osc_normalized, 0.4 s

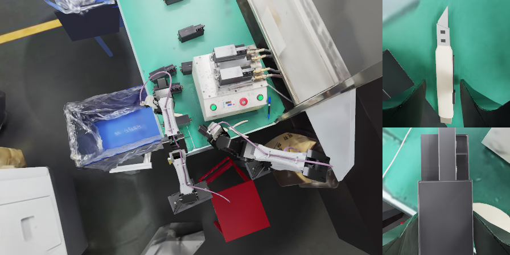R 238 -2 85, 65 34 -68, 46 -89 0, 50. L 464 163 21, -3 23 -97, 84 -53 -15, 36. Camera 172 147 1117, 15 -6 -99, -39 -92 0

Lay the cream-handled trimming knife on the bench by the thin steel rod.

[0.000, 0.000, 0.000, 0.000, 0.000, 0.000, 0.85, -0.003, -0.001, -0.060, 0.001, -0.005, -0.001, 0.20]
